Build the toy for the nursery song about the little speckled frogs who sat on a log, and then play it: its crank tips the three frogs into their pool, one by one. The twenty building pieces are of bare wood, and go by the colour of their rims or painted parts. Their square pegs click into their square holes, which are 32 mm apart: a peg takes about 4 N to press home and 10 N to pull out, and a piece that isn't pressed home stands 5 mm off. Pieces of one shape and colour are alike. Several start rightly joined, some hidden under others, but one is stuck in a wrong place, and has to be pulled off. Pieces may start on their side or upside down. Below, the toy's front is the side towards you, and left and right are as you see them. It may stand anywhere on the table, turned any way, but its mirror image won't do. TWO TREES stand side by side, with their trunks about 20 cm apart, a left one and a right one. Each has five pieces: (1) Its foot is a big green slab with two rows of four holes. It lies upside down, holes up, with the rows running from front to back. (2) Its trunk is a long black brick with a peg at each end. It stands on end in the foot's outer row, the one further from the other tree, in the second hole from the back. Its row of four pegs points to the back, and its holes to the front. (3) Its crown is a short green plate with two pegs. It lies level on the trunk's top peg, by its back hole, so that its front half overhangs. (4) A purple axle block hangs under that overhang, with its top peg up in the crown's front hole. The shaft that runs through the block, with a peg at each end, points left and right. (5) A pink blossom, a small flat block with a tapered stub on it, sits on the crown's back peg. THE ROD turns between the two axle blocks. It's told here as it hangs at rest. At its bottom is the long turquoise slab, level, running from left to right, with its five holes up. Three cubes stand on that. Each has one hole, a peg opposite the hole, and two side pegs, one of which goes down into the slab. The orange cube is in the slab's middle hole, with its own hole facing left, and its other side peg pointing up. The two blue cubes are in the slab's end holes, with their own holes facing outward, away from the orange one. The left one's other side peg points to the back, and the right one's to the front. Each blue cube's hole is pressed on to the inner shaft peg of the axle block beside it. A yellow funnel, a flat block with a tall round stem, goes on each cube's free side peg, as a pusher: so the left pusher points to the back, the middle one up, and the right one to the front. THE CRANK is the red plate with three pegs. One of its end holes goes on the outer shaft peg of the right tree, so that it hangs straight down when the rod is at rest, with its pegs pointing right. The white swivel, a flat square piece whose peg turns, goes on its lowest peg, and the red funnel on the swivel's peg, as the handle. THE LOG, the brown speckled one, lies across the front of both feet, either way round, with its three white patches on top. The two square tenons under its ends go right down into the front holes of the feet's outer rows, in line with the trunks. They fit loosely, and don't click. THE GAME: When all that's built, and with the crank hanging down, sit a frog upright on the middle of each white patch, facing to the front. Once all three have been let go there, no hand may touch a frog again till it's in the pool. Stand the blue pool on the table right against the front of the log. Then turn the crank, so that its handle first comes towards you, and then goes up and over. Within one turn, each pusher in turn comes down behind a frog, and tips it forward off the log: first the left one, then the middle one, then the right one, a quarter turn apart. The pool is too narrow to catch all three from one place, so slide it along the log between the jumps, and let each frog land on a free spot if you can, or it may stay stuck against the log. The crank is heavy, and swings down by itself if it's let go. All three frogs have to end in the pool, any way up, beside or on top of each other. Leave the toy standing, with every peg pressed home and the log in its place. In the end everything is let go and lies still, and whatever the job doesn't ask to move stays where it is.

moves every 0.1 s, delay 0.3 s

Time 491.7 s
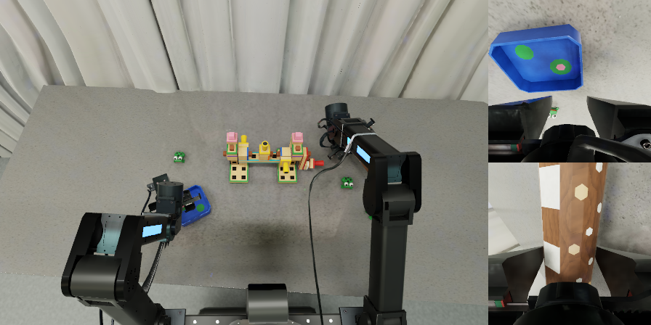C564 R591710365560575528434566464062 L440715322481583553406501466048

R492485482503491496490 L500500538507515501500
R490487480503490497490 L500503539507515501500
R489488480503489497490 L500504540507515501500
R486488477503488497490 L501506537506513501500
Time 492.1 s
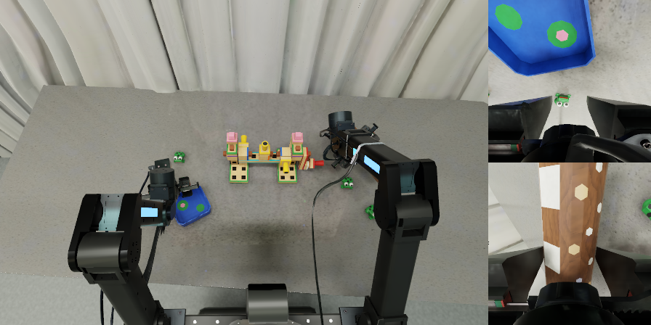C564 R590705357560573534440568459062 L438715337490578561402501482048

R483490473503486497490 L502509534506512501500
R485492479503488498490 L503508525504509500500
R484493481503488498490 L503506516503506500500
R481494477504487498490 L503505512502504500500
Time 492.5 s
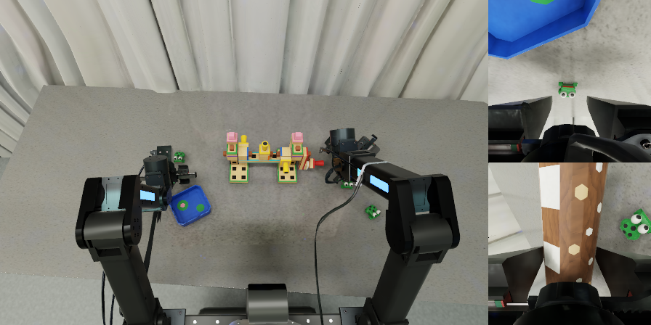C564 R587702347555571543447570452062 L437718351498574568400500497048

R483495481503489498490 L503505508501503499500
R482496483503489498490 L503503504
R480496480504489498490 L503501502
R474499476504487498490 L503500501
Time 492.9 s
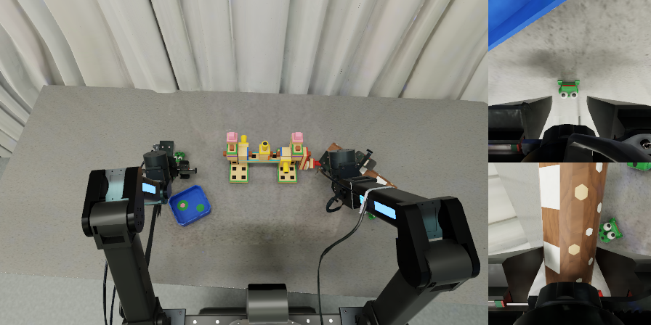C564 R581701336549570552456571446062 L437720357501572569400499503048

R472500477504487498490 L503500502
R469501481504487498490 L503500502
R468501484504487499490 L503500502
R475500489504490499490 L503500501
